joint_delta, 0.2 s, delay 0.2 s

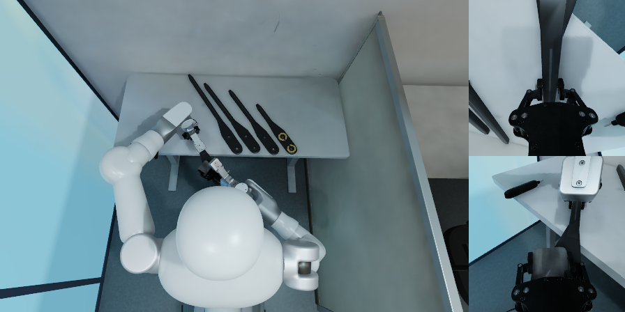R joints 16 20 -54 -103 27 30 -5, 410 116 23, 57 71 -40, 78 -63 0, 57. L joints -95 20 123 -53 -7 -24 -58, 575 196 17, 13 -3 -99, -58 81 -10, 24. Camera -4 -19 1202, 38 0 -93, 5 -100 2

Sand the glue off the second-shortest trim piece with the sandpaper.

R544489515560513491539483 L500500500500500500500486
